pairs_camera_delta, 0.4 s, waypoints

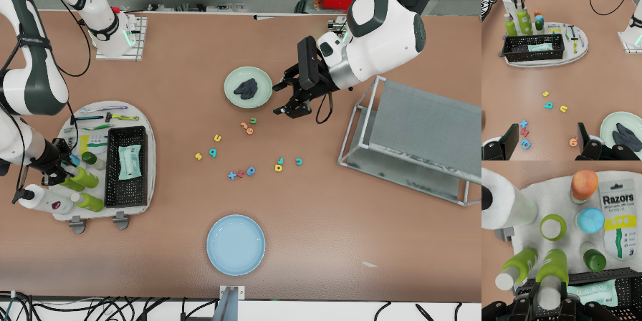R -504 29 849, 0 33 94, 4 -94 33, 27. L 97 -164 785, -71 22 67, 1 -95 32, 70. Camera 1035, 1 -33 -95

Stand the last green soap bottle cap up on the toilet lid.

R: position x=+1 y=+5 z=+6 rotation rx=+0.2 ry=+0.1 rz=-1.8 grip=-27 | L: position x=+0 y=-2 z=+1 rotation rx=-0.1 ry=-0.1 rz=+0.0 grip=-1
